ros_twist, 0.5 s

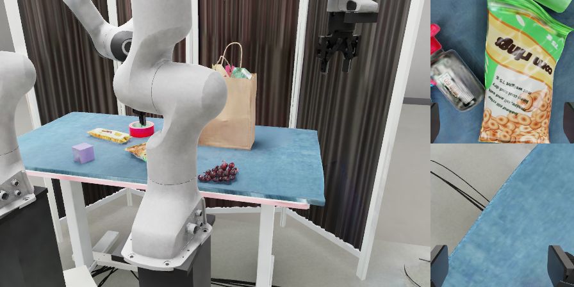R 418 -592 327, 0 1 -100, -65 76 1, 70. L 366 -34 139, 5 1 -100, -89 46 -4, 85. Camera -652 -537 504, 89 26 -37, 28 -96 0

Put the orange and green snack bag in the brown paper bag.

right_twist: {linear: {x: 0.000, y: 0.000, z: 0.000}, angular: {x: 0.00, y: 0.00, z: 0.00}}
right_gripper: {position: 0.070}
left_twist: {linear: {x: -0.017, y: 0.006, z: -0.060}, angular: {x: 0.04, y: 0.02, z: -0.13}}
left_gripper: {position: 0.085}
